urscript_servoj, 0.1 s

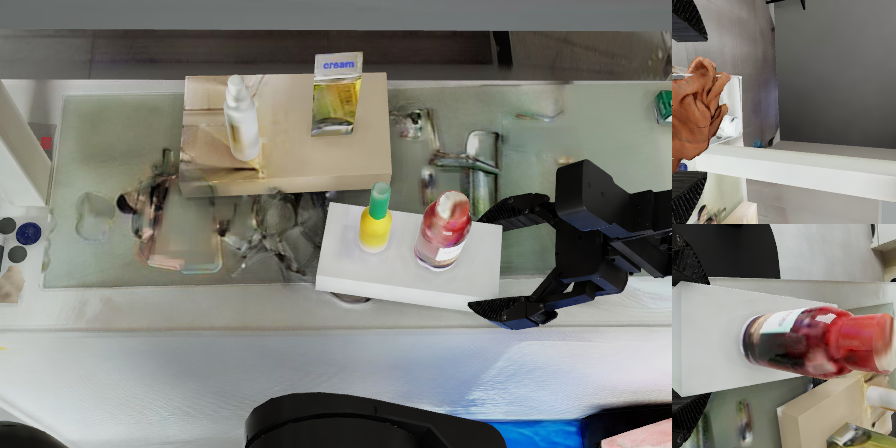R joints 15 -67 6 -78 -24 -21 69, 315 -397 23, 11 70 -71, 99 -16 0, 84. L joints 73 12 6 -149 9 -4 -1, 260 222 164, 95 -15 -27, -15 -99 1, 105. Camera 5 -214 857, 40 -4 -92, -2 -100 3
servoj([0.2601, -1.1764, 0.1034, -1.3624, -0.4107, -0.3724, 1.2016]) # right
rq_move(50) # right
servoj([1.2768, 0.2081, 0.1027, -2.5929, 0.1514, -0.0665, -0.0134]) # left
rq_move(0) # left

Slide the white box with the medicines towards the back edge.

servoj([0.1782, -1.1439, 0.1229, -1.2292, -0.4001, -0.4371, 1.2853]) # right
rq_move(60) # right
